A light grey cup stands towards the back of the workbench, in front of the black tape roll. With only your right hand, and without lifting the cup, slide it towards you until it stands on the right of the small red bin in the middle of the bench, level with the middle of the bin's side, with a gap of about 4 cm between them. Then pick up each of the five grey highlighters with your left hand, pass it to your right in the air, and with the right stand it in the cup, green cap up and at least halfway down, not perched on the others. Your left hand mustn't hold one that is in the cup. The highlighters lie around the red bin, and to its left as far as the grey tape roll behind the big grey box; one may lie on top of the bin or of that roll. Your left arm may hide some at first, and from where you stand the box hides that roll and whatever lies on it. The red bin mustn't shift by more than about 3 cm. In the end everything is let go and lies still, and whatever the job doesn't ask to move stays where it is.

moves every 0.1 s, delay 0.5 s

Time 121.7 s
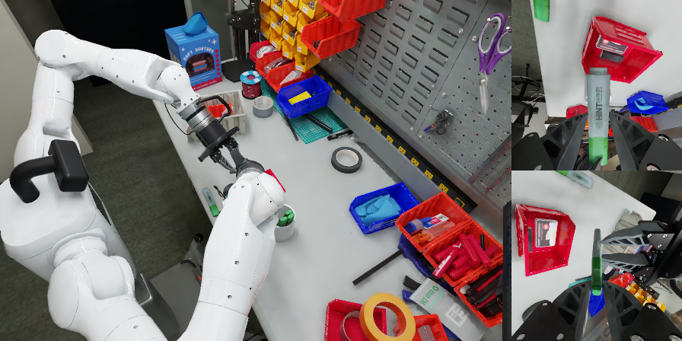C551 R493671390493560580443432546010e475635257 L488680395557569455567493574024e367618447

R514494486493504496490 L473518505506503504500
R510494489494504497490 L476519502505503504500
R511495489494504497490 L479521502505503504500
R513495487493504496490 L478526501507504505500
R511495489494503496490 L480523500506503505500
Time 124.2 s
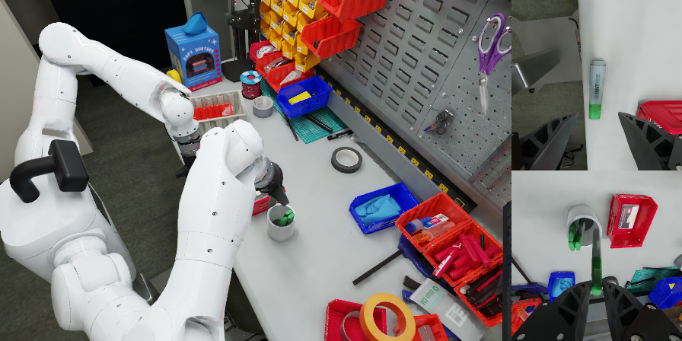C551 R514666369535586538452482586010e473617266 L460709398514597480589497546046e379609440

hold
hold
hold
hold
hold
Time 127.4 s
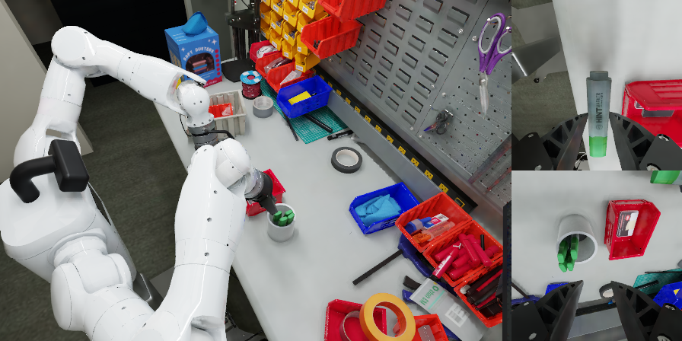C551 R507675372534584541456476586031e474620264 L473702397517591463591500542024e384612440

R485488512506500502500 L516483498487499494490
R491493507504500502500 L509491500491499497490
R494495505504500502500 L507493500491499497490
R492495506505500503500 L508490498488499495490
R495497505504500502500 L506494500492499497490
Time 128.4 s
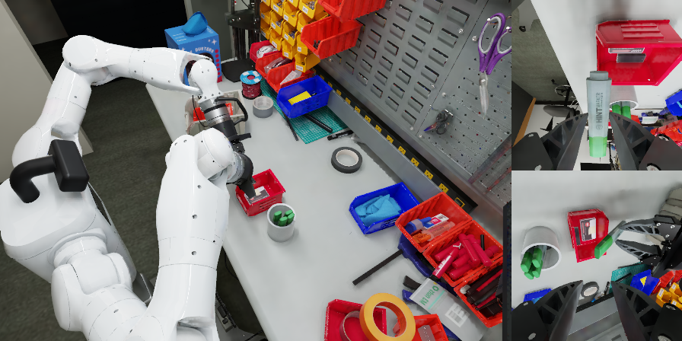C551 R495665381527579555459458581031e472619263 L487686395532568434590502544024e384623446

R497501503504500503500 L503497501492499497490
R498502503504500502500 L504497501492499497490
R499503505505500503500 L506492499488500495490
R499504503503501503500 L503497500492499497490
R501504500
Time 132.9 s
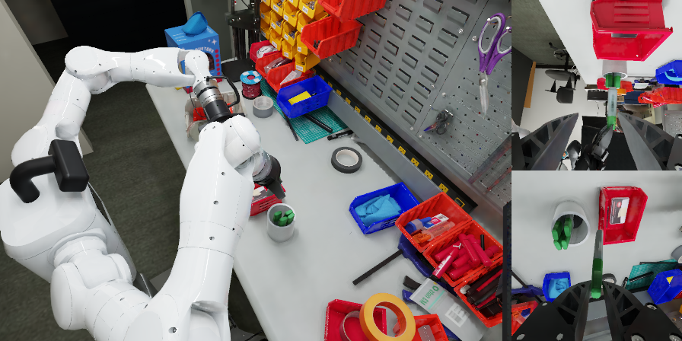C551 R514666374536585539456479587011e474615270 L484674408540540417589503545046e377633452

R502498498 L500504499
R501498499 L499503500
R501497500 L499503500
R500497500 L499502500
R500497500 L500502501
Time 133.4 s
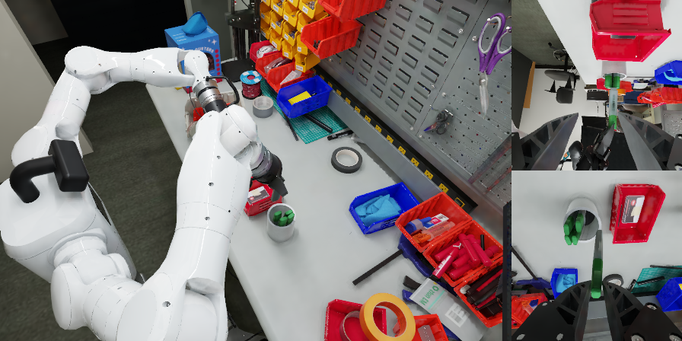C551 R516666373540586531455489588011e473611274 L484675408540540417589503545046e376633452

R500498500 L500502501
L499502500
R500498500 L499502500
R500498500 L499502500
R500498500 L500502501
L500502501
L499502500
L499502500
L499502500
L500502500
L500502500
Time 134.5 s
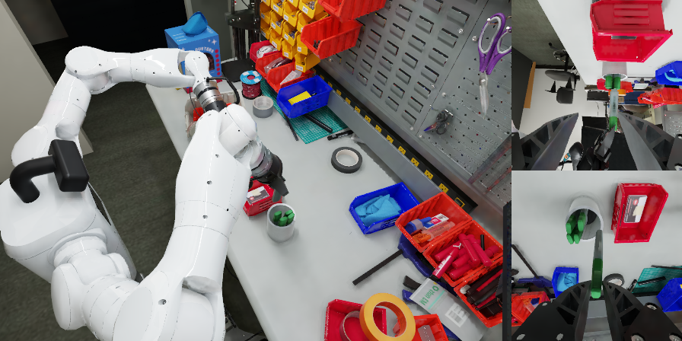C551 R516666373541586531455489588011e473611274 L484675408540540417589503545046e377633452

R501515501499501500490 L499502501
R502530500498502500490 L499502501
R500527499497502501490 L500502500
R499527499 L500502500
R501532501499501500490 L499502501
R499528498 L499502501
R498527499 L500502500
R500532500 L500502500
R498527498 L499502501
R498521498 L499502501
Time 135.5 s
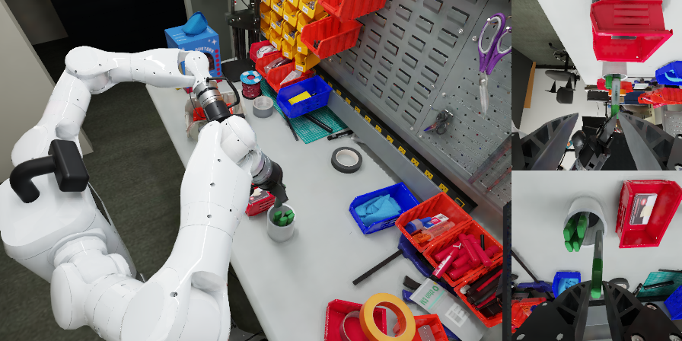C551 R517678373543586528457491590011e475613275 L484675408540540417589503545046e377633452

R500521501 L500502500
R498518499499500501514 L500502500
R498509499499500501508 L499502501
R500502500500500500505 L499502501
R500502500 L500502500
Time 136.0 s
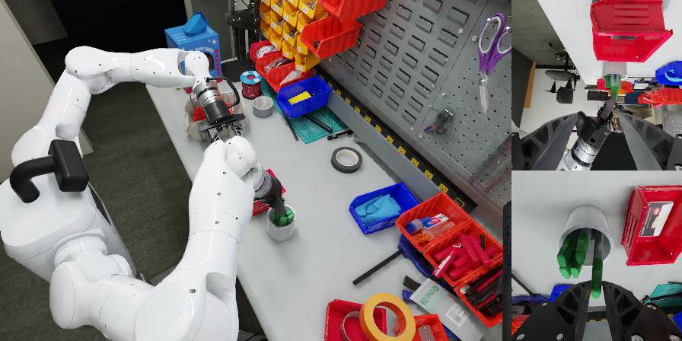C551 R518689373543586528457492590011e477616276 L484675408540540417589503545046e377633452

R499488499 L500502500
R498475499 L499502501
R500463500 L499502501
R499462499 L500502500
R498462497500500499527 L500502500
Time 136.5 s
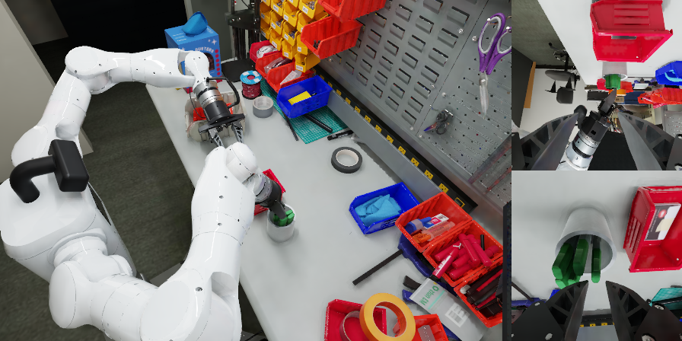C551 R517694373542586528457492590019e478616276 L484675408540540417589503545046e377633452

R498463497500500499527 L499502501
R500477499501500499514 L499502501
R501491501 L500502500
L500502500
L499502501
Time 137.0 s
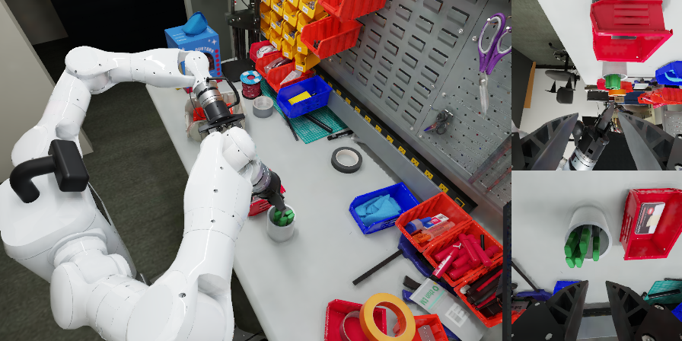C551 R516679371541587527457493590031e475613274 L484675408540540417589503545046e377633452

L499502501
L500502500
L500502500
L499502501
L499502501
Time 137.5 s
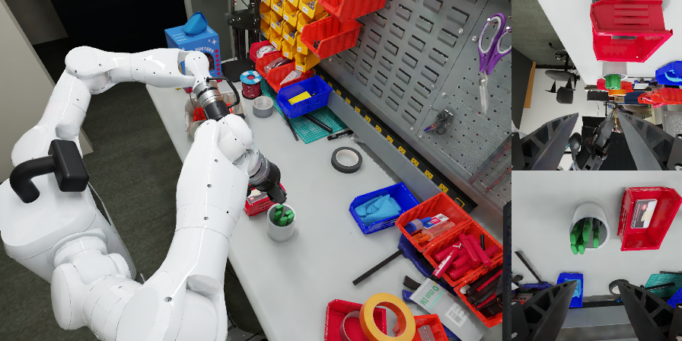C551 R516673371542587527457492590045e473611274 L484675408540540417589503545046e377633452

L500502500
L500502500
L499502501
L499502501
L500502500
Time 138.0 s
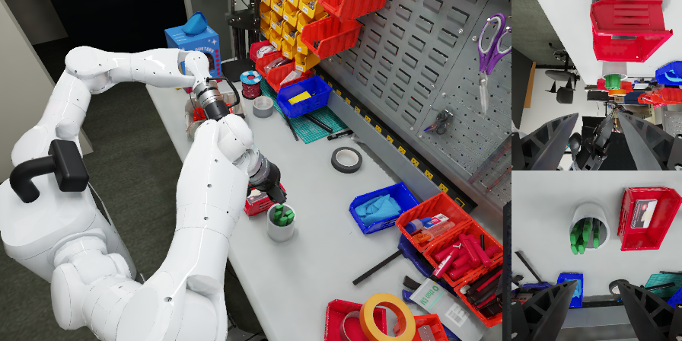C551 R515673371542587527457492590045e473611274 L484675408540540417589503545046e377633452

L500502500
L499502501
L499502501
L500502500
L500502500
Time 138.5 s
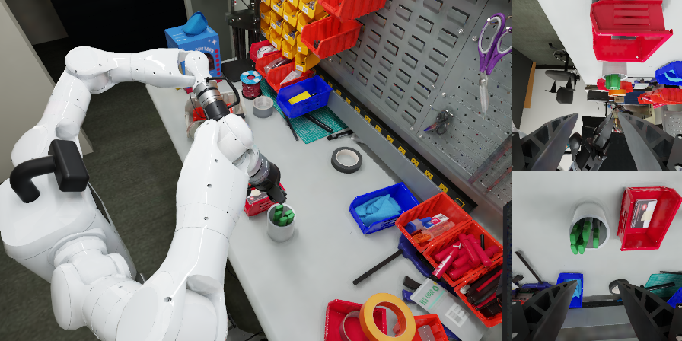C551 R515673371542587527457492590045e473611274 L484675408540540417589503545046e377633452

L499502501
L499502501
L500502500
L500502500
done
